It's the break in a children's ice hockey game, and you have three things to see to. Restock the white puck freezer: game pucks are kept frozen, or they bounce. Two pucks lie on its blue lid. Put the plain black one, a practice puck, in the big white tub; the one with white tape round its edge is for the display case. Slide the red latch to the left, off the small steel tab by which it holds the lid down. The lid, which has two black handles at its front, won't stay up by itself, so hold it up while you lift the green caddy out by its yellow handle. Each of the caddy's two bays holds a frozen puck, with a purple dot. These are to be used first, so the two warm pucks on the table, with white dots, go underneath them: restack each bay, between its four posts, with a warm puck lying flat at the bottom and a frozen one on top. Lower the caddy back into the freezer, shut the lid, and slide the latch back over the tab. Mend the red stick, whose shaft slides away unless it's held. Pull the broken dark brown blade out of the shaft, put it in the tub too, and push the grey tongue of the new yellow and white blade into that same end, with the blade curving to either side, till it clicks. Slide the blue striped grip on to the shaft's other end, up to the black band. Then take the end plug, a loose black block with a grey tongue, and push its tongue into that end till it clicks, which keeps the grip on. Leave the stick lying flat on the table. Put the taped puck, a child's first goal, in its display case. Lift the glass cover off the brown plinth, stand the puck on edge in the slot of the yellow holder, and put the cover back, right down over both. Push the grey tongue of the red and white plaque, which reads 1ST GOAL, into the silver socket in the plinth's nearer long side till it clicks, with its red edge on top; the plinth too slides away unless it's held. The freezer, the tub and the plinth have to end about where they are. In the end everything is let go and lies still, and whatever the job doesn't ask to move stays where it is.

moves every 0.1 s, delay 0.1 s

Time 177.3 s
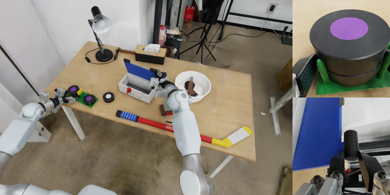C552 R513683444468523592516406529021e548679287 L380734446549542577584502446076e328700298

L501502499
L501502499
L501502499
L501502499
L501502499
L500502499
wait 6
L500501500499501501514
L500501500499501501513
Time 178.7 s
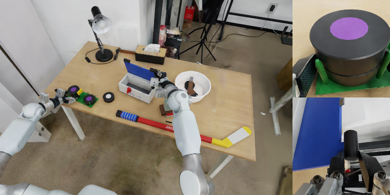C552 R513683444468523592516406529021e548679287 L380734446549542576584501445076e328699298

L499501501500500500511
L499498501
L500498501
L500498500
